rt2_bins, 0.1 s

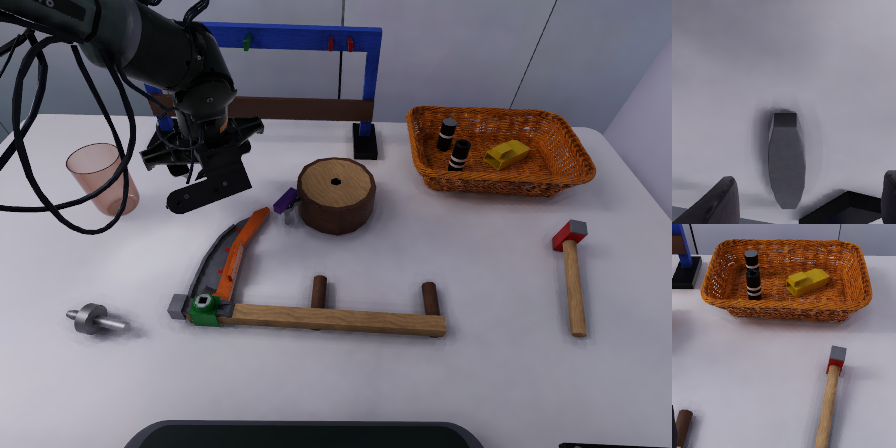R 109 -299 274, 87 -1 -50, 0 -100 2, 100. L 421 166 68, 42 25 -87, -52 85 -1, 63. Camera -19 -18 439, 65 -3 -76, 0 -100 3

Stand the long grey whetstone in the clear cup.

0 128 128 128 128 128 128 0 128 127 128 129 128 127 94
